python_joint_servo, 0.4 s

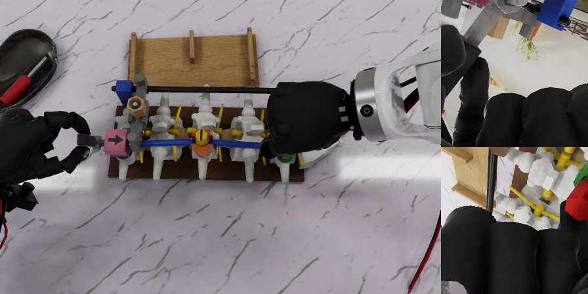R joints -23 -33 -4 -106 -71 -31 -9, 377 -92 138, 0 0 -100, -30 -96 0, 15, tips -10 -131 204, -4 -148 196, -24 -125 103, -9 -127 94, 10 -120 89. L joints 101 -42 -66 -81 44 -41 49, 371 201 149, 2 -97 -23, 90 -8 42, 11, tips 3 150 190, 4 160 183, -15 136 94, 0 135 82, 16 127 79. Camera 151 -2 700, 35 2 -93, 0 -100 -2
right.servo_j([-0.407, -0.570, -0.068, -1.844, -1.236, -0.548, -0.159])
right.gripper.move(0.015)
right.move_thumb(-0.010, -0.131, 0.204)
right.move_index(-0.004, -0.148, 0.196)
right.move_middle(-0.024, -0.125, 0.103)
right.move_ring(-0.009, -0.127, 0.094)
right.move_little(0.010, -0.120, 0.089)
left.servo_j([1.755, -0.742, -1.150, -1.407, 0.765, -0.720, 0.857])
left.gripper.move(0.011)
left.move_thumb(0.003, 0.150, 0.190)
left.move_index(0.004, 0.160, 0.183)
left.move_middle(-0.015, 0.136, 0.094)
left.move_ring(0.000, 0.135, 0.082)
left.move_little(0.016, 0.127, 0.079)

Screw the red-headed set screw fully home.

right.servo_j([-0.495, -0.524, -0.041, -2.024, -1.048, -0.203, 0.214])
right.gripper.move(0.000)
right.move_thumb(-0.011, -0.131, 0.204)
left.servo_j([1.757, -0.743, -1.148, -1.407, 0.765, -0.718, 0.854])
left.gripper.move(0.000)
left.move_thumb(0.002, 0.150, 0.191)
